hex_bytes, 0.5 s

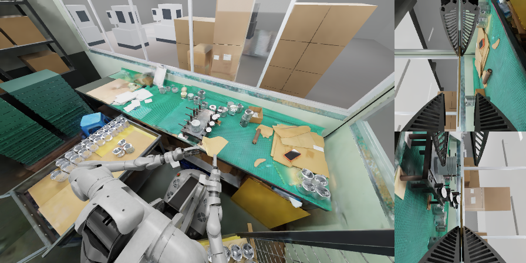R 122 753 410, 12 0 99, 0 -100 0, 3. L -3 754 462, 96 0 30, 0 100 0, 50. Camera 1157, 0 76 65, 100 0 0

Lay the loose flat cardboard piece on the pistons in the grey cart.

80080B804800800800FFF80880C958800800800AD2
